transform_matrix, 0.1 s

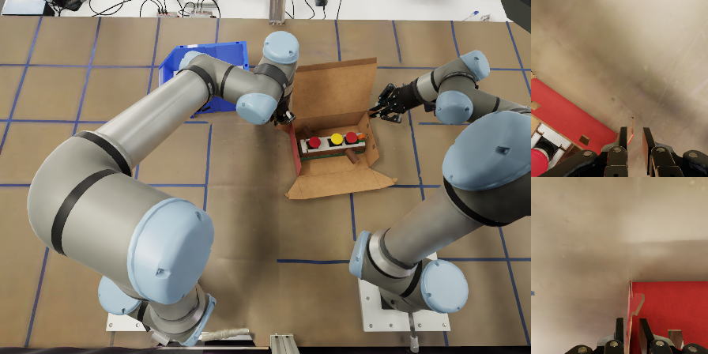R 539 -320 92, 6 52 -85, -99 -4 -10, 16. L 481 14 144, -1 0 -100, 71 70 0, 16. Camera 28 52 959, 31 -1 -95, 0 -100 1
right matrix: 0.084 -0.994 0.063 0.539 -0.853 -0.039 0.520 -0.320 -0.515 -0.097 -0.852 0.092; gripper: 0.016
left matrix: -0.702 0.712 -0.005 0.481 0.712 0.702 0.001 0.014 0.004 -0.003 -1.000 0.144; gripper: 0.016

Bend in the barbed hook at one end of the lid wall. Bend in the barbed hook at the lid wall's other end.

right matrix: -0.019 -0.997 0.078 0.538 -0.906 0.050 0.421 -0.339 -0.424 -0.063 -0.904 0.121
left matrix: -0.703 0.711 -0.006 0.477 0.711 0.703 0.001 0.011 0.005 -0.004 -1.000 0.136
